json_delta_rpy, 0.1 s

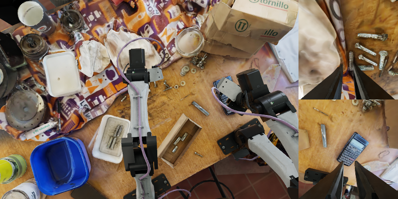R 173 -253 125, 13 -2 -99, 44 -89 8, 25. L 434 18 24, 13 -3 -99, -96 25 -13, 21. Camera 302 45 948, 3 -2 -100, -51 -86 0

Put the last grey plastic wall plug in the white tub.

{"right": {"grip": 0.28}, "left": {"position": {"x": -0.8, "y": 0.3, "z": -1.3}, "rotation": {"roll": 0.1, "pitch": 0.3, "yaw": 0.0}, "grip": 0.25}}
